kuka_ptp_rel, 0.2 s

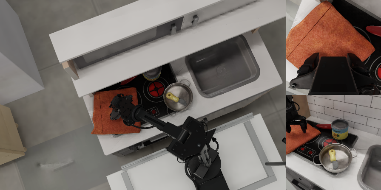R joints 35 13 27 0 41 7, 264 177 36, 12 6 -99, 47 -88 0, 56. Camera 47 179 1339, 18 -6 -98, -37 -93 -1

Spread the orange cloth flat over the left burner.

PTP_REL {A1 -0.04, A2 -0.02, A3 0.07, A4 0.01, A5 -0.07, A6 -0.04}
